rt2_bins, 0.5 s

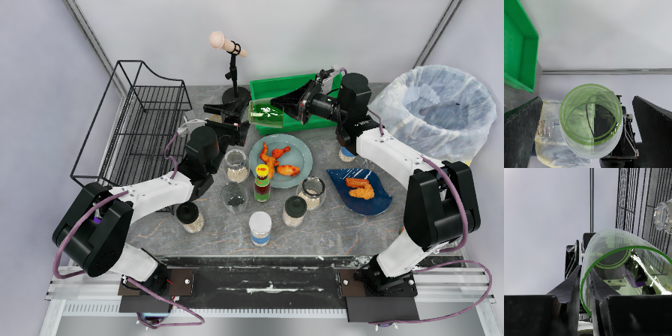R 403 -32 305, 50 86 -6, -1 -7 -100, 7. L 402 55 263, 96 -29 -2, 1 -1 100, 87. Camera -115 15 860, 50 3 -87, 1 -100 -3

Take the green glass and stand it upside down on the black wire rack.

0 122 137 128 126 129 133 255 123 121 128 128 128 123 2
